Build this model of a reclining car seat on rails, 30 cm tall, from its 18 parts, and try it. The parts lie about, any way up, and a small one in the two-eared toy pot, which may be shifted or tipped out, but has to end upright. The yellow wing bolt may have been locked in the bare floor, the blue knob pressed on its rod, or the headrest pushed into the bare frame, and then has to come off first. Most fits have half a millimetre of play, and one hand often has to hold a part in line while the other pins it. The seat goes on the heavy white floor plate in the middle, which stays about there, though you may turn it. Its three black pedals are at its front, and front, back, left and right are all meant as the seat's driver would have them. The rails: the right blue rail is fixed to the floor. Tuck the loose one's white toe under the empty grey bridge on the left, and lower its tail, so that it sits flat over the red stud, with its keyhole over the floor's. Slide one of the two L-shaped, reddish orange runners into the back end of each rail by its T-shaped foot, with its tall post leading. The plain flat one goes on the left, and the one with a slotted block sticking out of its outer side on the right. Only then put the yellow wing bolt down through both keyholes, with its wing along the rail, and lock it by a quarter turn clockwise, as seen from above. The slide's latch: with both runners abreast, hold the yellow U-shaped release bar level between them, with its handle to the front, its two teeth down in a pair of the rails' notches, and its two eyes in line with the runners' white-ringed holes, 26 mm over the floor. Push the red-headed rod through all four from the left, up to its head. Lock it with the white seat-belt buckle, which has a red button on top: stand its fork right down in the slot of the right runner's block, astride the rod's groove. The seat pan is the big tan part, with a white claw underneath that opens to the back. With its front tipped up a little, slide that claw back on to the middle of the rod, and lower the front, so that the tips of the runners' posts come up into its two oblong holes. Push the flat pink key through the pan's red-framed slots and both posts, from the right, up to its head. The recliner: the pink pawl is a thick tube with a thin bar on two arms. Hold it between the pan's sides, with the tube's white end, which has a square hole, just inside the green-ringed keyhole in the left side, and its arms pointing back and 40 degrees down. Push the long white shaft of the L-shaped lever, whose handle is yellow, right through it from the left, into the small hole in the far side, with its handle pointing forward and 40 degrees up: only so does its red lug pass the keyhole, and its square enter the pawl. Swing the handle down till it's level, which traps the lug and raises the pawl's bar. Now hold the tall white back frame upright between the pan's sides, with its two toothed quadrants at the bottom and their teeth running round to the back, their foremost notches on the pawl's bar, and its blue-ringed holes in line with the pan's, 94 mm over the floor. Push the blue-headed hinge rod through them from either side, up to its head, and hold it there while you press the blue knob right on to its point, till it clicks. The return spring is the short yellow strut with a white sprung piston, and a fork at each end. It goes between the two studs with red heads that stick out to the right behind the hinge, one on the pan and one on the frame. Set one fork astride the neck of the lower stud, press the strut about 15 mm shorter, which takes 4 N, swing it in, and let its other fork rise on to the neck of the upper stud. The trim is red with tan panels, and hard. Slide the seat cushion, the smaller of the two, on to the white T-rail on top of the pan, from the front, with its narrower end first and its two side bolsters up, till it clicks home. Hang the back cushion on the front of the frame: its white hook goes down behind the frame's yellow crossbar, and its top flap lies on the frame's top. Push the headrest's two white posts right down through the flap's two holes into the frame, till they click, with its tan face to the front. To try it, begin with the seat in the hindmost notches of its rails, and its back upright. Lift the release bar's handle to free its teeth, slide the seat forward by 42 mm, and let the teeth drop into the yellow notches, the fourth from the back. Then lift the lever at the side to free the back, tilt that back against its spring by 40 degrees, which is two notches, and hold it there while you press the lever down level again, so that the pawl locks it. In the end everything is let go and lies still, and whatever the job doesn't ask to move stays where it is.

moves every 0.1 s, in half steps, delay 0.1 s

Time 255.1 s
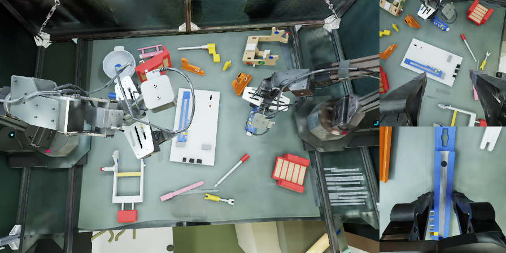C575 R560716328503600500594497466026 L487629292560578520534498406063

R500498500500500500474
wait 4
R498488500
R498478502
R488454501
